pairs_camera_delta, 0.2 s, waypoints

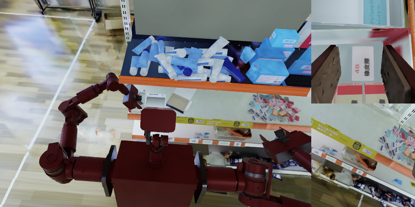R 487 129 757, 3 -28 96, 90 -40 -15, 74. L -99 13 1174, 50 54 68, -6 80 -59, 28. Camera 1029, 2 -55 -83

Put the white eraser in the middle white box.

R: position x=+0 y=+0 z=+0 rotation rx=+0.1 ry=+0.0 rz=+0.0 | L: position x=+0 y=+7 z=+9 rotation rx=+0.3 ry=+0.0 rz=+0.4 grip=-1
